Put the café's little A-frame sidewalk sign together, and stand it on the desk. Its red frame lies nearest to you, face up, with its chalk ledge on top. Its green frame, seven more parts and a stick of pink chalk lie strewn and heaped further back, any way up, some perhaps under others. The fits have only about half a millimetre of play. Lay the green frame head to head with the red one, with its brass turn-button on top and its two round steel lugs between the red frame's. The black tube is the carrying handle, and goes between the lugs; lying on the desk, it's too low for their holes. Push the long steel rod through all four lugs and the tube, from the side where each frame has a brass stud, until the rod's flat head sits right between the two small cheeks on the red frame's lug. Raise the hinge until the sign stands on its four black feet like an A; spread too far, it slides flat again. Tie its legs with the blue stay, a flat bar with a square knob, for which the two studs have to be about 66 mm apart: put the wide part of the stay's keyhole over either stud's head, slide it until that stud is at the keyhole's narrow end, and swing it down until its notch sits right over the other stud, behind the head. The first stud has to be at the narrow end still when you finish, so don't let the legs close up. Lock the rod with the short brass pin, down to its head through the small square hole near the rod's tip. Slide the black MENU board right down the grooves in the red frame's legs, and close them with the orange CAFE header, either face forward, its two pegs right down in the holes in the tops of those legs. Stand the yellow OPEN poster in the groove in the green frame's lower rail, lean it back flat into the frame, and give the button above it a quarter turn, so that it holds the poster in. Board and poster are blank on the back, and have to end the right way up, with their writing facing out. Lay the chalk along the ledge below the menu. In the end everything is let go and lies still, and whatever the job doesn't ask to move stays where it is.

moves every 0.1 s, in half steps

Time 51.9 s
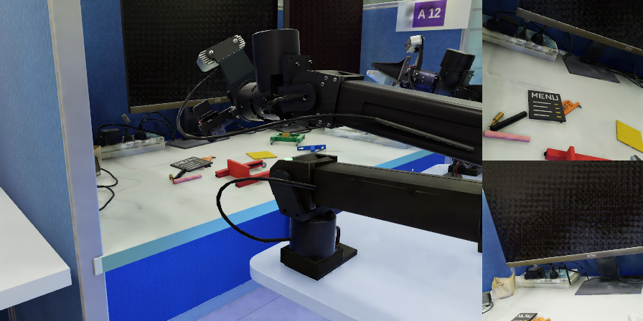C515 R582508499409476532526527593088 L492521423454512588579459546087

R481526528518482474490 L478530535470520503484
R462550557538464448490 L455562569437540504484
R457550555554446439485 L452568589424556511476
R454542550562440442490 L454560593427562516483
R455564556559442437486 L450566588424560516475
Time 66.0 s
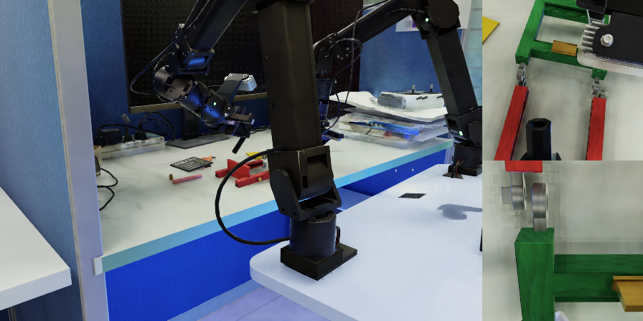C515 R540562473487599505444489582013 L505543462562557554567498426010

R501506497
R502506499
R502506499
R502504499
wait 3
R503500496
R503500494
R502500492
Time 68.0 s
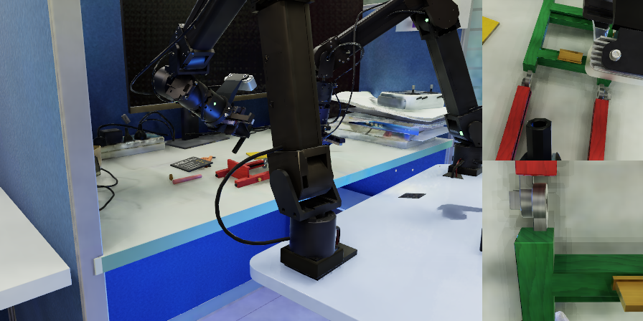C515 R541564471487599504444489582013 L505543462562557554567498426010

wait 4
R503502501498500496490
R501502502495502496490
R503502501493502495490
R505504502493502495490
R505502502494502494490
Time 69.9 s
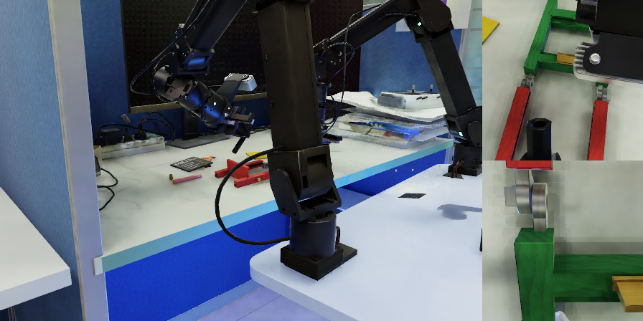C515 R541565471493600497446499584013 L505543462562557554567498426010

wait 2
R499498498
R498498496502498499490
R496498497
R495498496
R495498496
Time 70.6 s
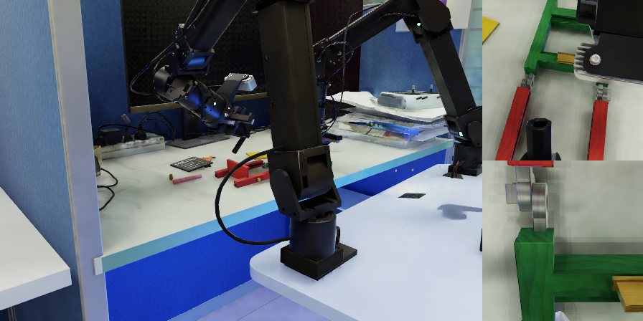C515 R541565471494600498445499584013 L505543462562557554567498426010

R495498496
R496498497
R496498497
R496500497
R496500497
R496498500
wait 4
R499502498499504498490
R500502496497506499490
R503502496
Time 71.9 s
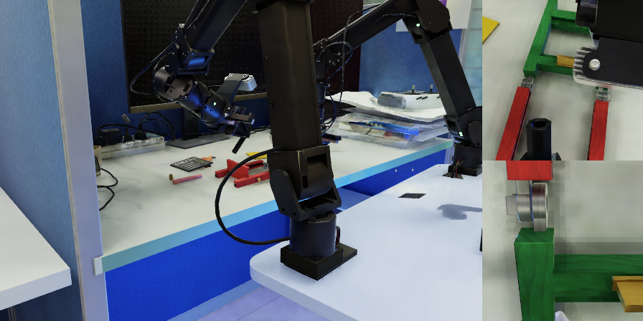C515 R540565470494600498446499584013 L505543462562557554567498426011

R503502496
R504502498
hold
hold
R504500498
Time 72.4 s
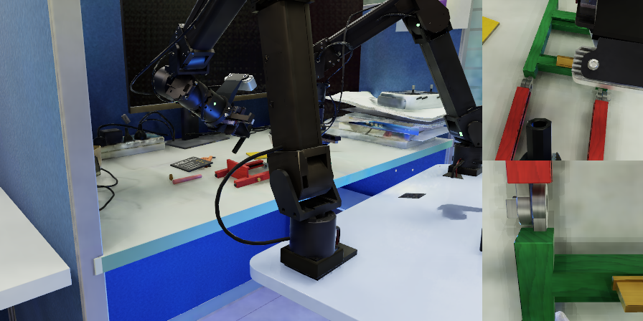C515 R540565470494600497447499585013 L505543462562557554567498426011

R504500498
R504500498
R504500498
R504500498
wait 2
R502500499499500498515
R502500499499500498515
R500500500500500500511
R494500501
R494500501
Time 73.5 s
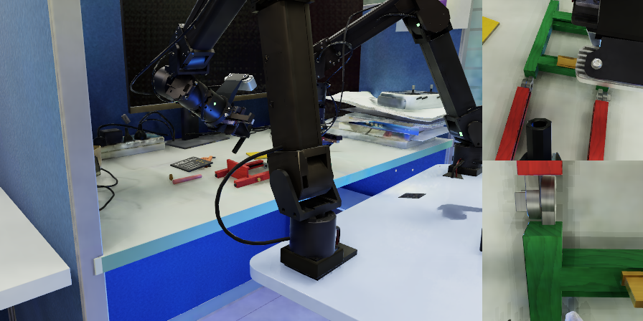C515 R541565469495600496447501585026 L505543462562557554567498426011

R495500503
R497500504
R497472504
R499446503
R505444513504510503500
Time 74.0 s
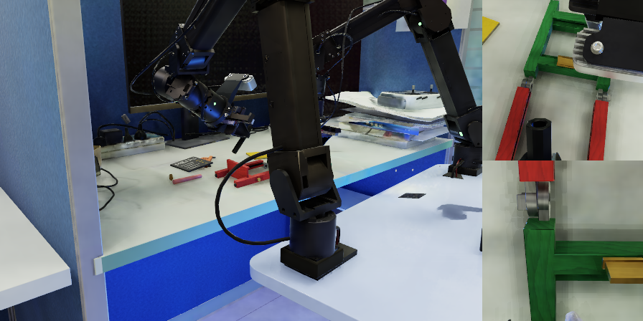C515 R540560470493600497448499585026 L505543462562557554567498426011

R511456524507522505500
R514480547516552512500
R516496564520578521500
R512504573524592528500
R508504575524596532500
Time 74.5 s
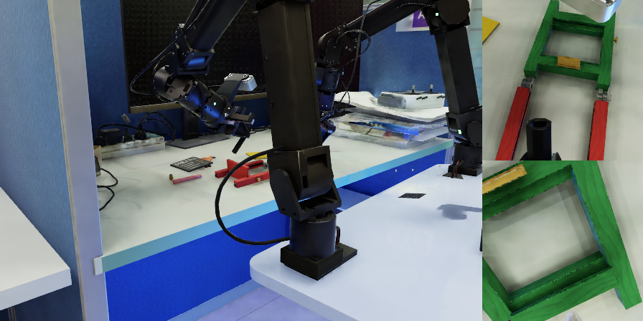C515 R544557482484597517495482598026 L505543462562557554567498426011

R508502575524596532500
R510502574524598532500
R513502575526598531500
R516502576526596531500
R518504576528596531500
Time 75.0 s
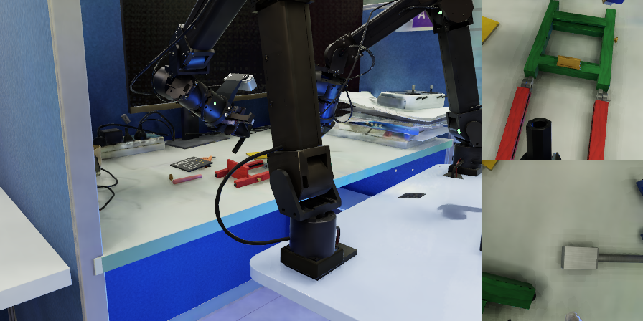C515 R546558499487587548567472569026 L505543462562557554567498426011

R520506575527596529500
R522502575528596531500
R525500575528598531500
R525500568525586525500
R524500557523576522500
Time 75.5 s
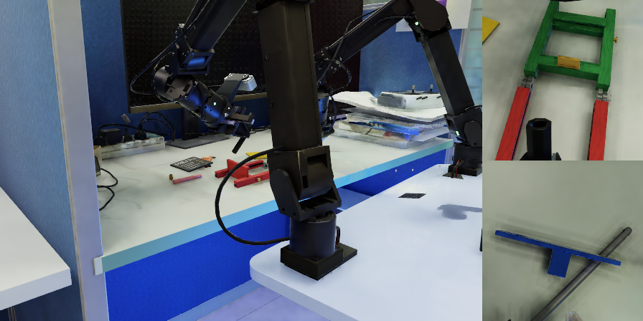C515 R550560515511576564599484501026 L505543462562557554567498426011

R518498533516544512500
R513498516511518503500
R506496506506504499500
R506496506
R503496505
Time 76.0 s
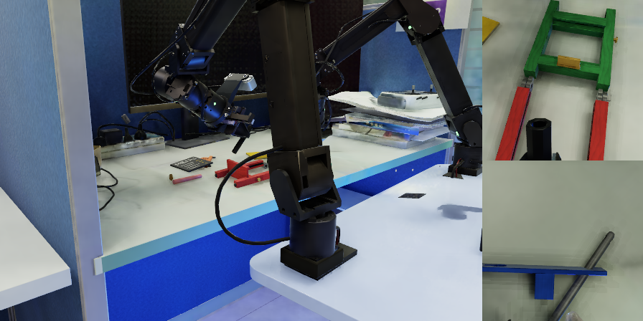C515 R551560518517574565599489487026 L505543462562557554567498426011

R503496505
R503498505
hold
hold
hold
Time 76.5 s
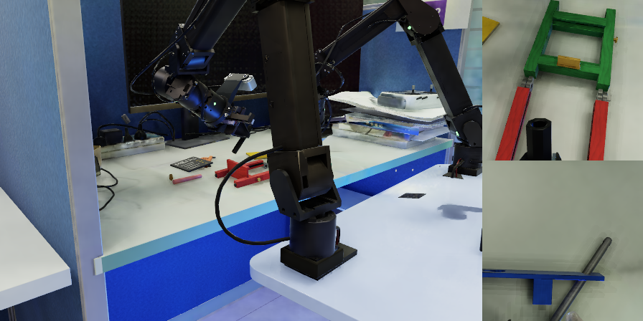C515 R551559519517573567598488487026 L505543462562557554567498426011

R503502505503502501500
R503506510506502503500
R502508512506502503500
R499510512507502505500
R498510513508502507500
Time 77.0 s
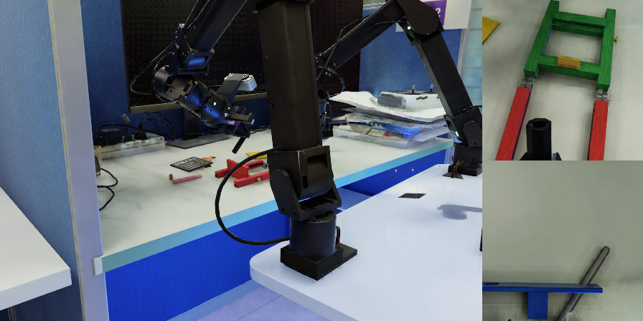C515 R552561521517570569598490486026 L505543462562557554567498426011

R498510510506500506500
R498508510506500506495
R498508510506500503495
R498506508506500503500
R499510507
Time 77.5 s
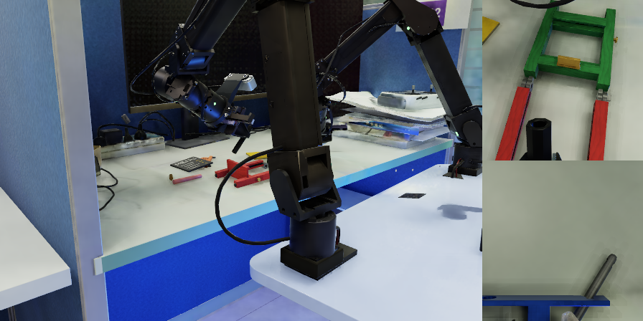C515 R552563522516567572599493485022 L505543462562557554567498426011

R499514507
R499510507
R501510506
R501512506
R500512504
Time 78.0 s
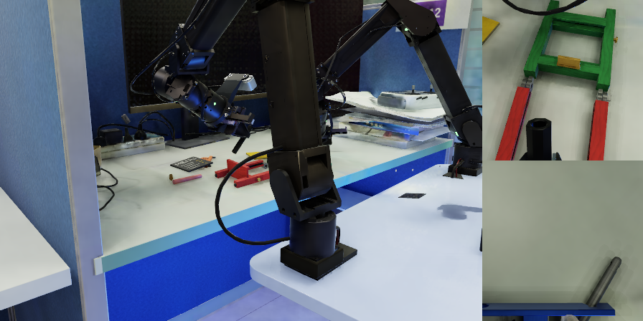C515 R553565524516567573599494485022 L505543462562557554567498426011

R499506503
hold
hold
hold
R498502501500500500479
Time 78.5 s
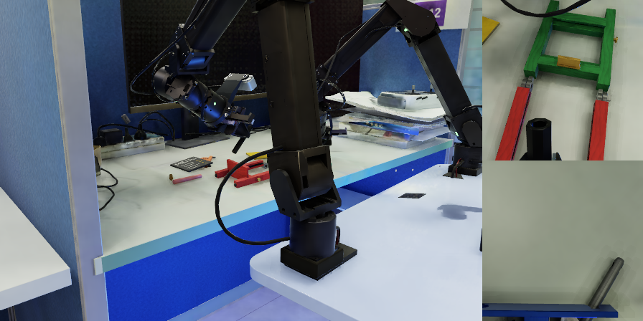C515 R553566524515567573599494485016 L505543462562557554567498426011

R500502500500500500479
R500502500500500500490
R499502498500500500490
R499500498500500500490
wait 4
R499478498
R499454498499500503490
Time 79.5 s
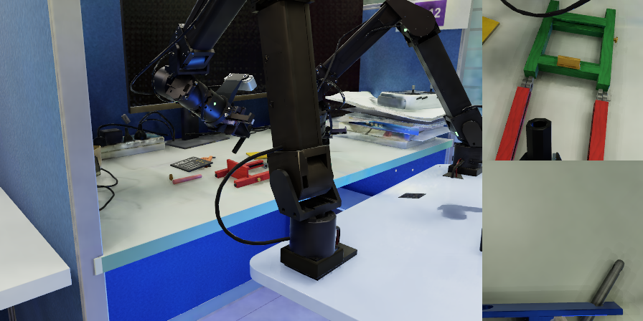C515 R553564524516566573599493485011 L505543462562557554567498426011

R504448500493506508490
R509456500487512514490
R526482497469530530490
R538498498452544546490
R542504498444552553490
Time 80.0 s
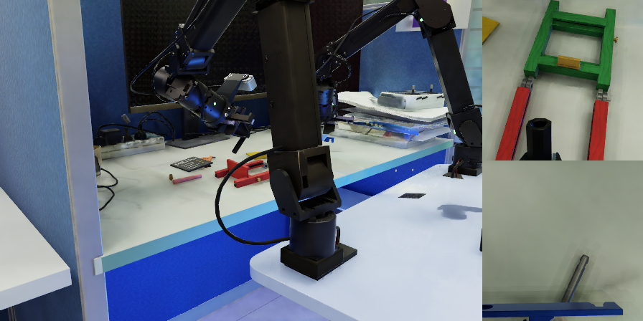C515 R558558525513584553593508464011 L505543462562557554567498426011

R537506494443552555490
R532506492443552555490
R528504492443552558490
R528502492443552558490
R526498493443552558490
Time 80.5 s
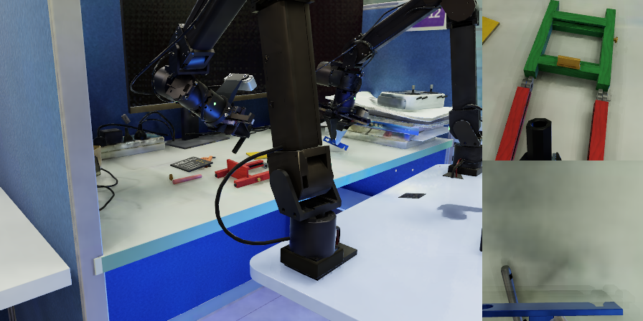C515 R570560524487599509561515422011 L505543462562557554567498426011

R525496496443552558490
R525496496445550559490
R516496496454540550490
R508494498465532541490
R498504496478518527490
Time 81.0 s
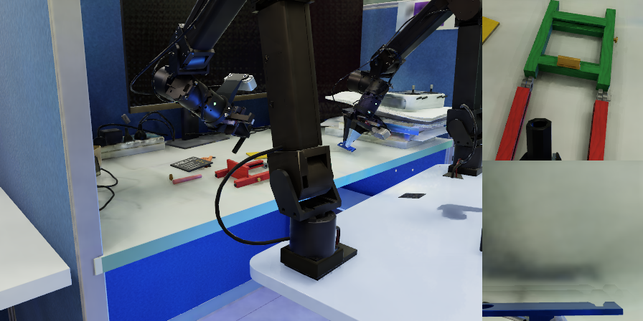C515 R577562524454587486526498403011 L505543462562557554567498426011

R495514498489510517490
R493518499495504512490
R493518499498500508490
R496510500
R501508497
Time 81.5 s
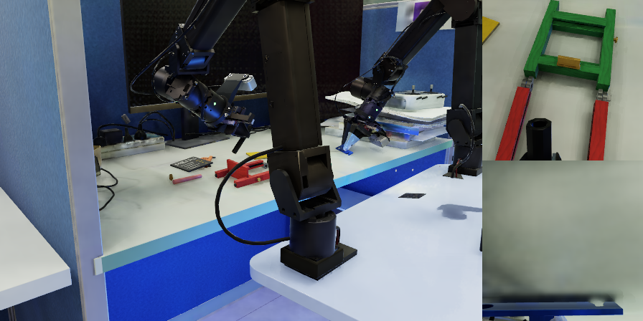C515 R576565524447583484524497403011 L505543462562557554567498426011

R504508495
R505508497
R504508495
R504508495
R504508495
R504508495
R504508495498502496514
R504508495498500496509
R504508495498500496506
hold
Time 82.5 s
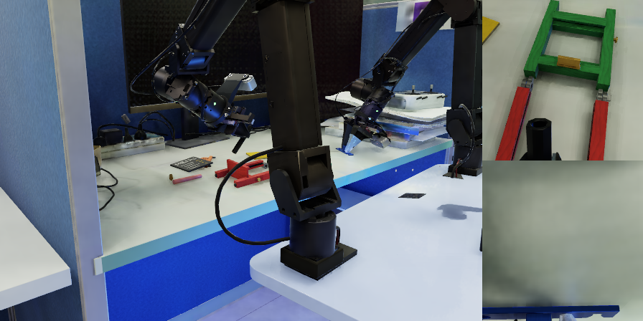C515 R576566524448584485523496403020 L505543462562557554567498426011

hold
hold
R504472503499498503500
R506446508501498506500
R501438506505496502500
R496446500509494495500
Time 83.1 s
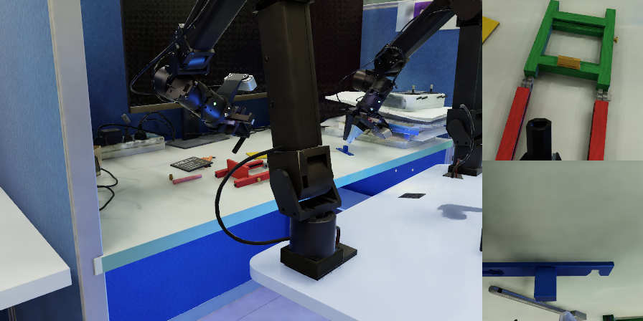C515 R577559524449585484525497403020 L505543462562557554567498426011

R476476488523484467500
R454498482538478443500
R442508481546476432500
R449510484549478431500
R450506486551478430500
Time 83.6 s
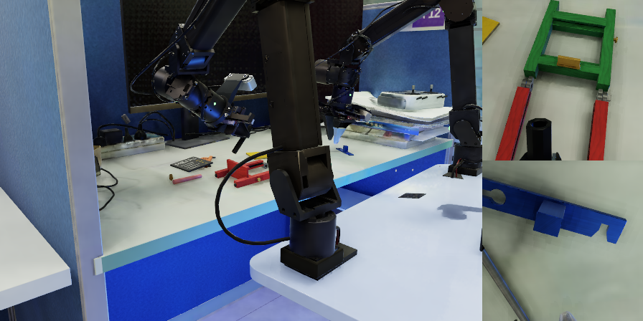C515 R564558518495600507548508413020 L505543462562557554567498426011

R450504486553476429500
R451502485553476429505
R454500486553476429505
R462496489546478437500
R468492492540480444500
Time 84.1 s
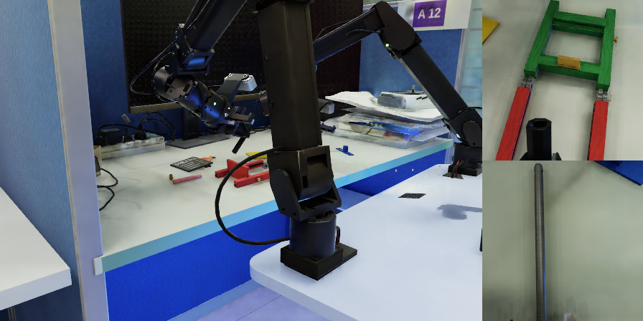C515 R549561513539580546571506430024 L505543462562557554567498426011

R488486502526490468500
R504486507513498486500
R505484509
R502490508
R501492506
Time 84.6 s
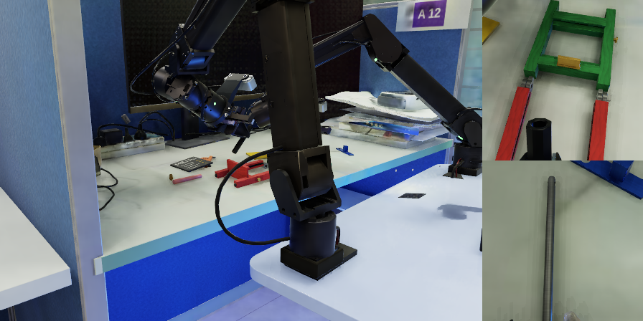C515 R548561513545572553573504432024 L505543462562557554567498426011

R501492506
R500492504
R499494503
R499496503
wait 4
R502502504499498498500
R506508506
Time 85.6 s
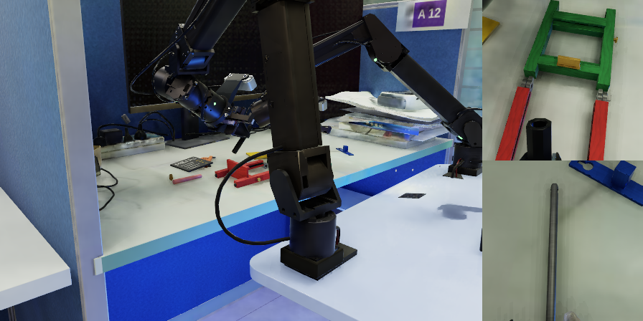C515 R549560514546571554574504432024 L505543462562557554567498426011

R506510506498498496500
R504510507496500497500
R506510508
R506512506498500496500
R506512506
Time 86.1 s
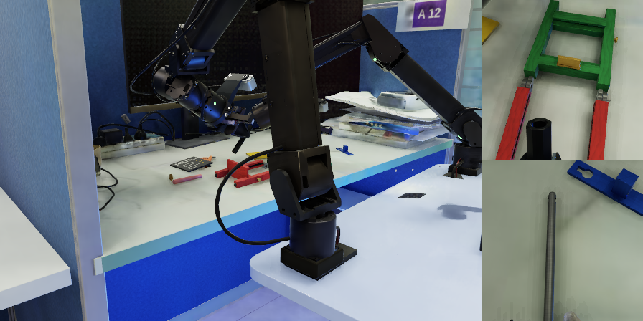C515 R550562516547571553573502432024 L505543462562557554567498426011

R506512506497500495500
R506512506
R507514505
R508516507497500495500
R506514506
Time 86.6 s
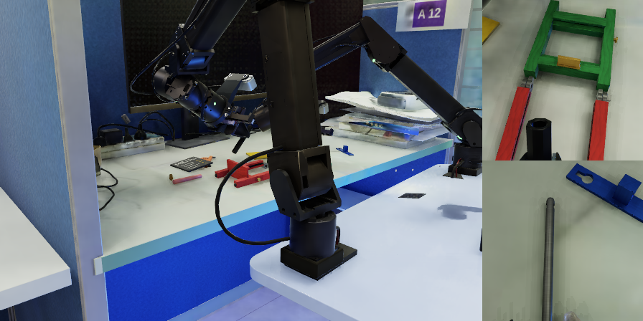C515 R552563517549570552573499432024 L505543462562557554567498426011

R505516504
R504520503
R502518504
R502518504
R504520503
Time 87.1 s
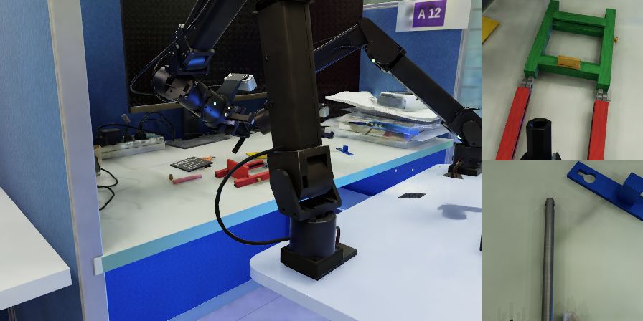C515 R553566518550570552573499432024 L505543462562557554567498426011

R503518501
R501518502
R500518500
R500522500
R501526497
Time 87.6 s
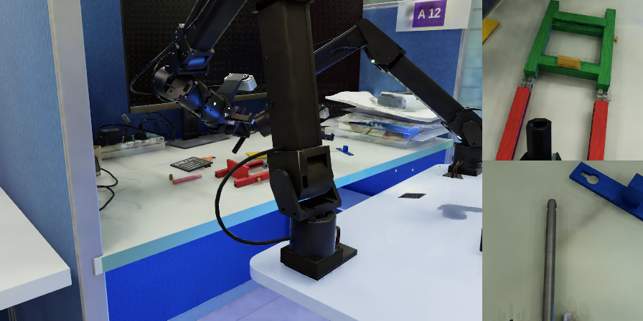C515 R553566519550569553574499432024 L505543462562557554567498426011

R500500500500500500500
R500500500
hold
hold
R501504497499500498476
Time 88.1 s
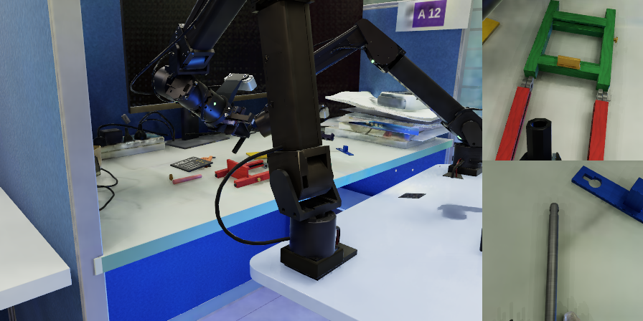C515 R553566520550568553574499432018 L505543462562557554567498426011

R501504497499500498476
R501502497499500498490
R501504497
R501504497
R501504497
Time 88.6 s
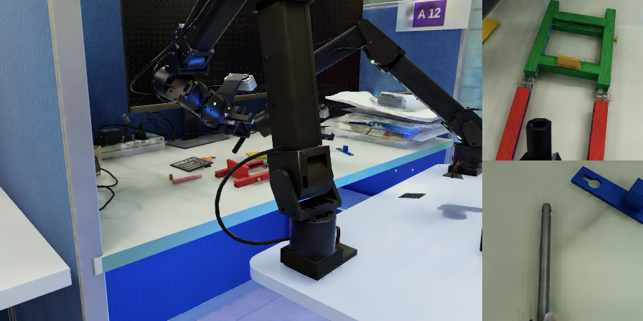C515 R553566519550568553574499432005 L505543462562557554567498426011

hold
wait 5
R498480496500500504496 L499506460511500487490
R498458496501500506496 L496514420524498473490
R496442488503494505496 L496512412529498469490
R497434486506488503496 L501506427530502475490
